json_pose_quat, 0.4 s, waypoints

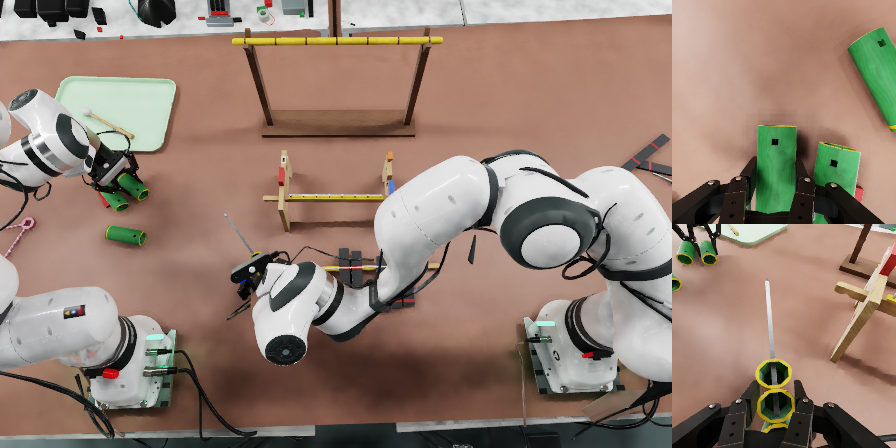R 172 209 78, 63 27 -73, 48 -88 9, 40. L 438 600 19, -10 -18 -98, -78 63 -4, 40. Camera -90 16 1039, 36 1 -93, -3 -100 -2
{"right": {"position": [0.172, 0.209, 0.078], "rotation": [0.050, -0.897, -0.244, -0.364], "gripper": 0.040}, "left": {"position": [0.438, 0.600, 0.019], "rotation": [0.085, 0.428, -0.898, 0.062], "gripper": 0.040}}

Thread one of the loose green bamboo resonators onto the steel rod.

{"right": {"position": [0.171, 0.209, 0.078], "rotation": [0.051, -0.897, -0.245, -0.363], "gripper": 0.054}, "left": {"position": [0.437, 0.599, 0.019], "rotation": [0.085, 0.428, -0.897, 0.062], "gripper": 0.000}}
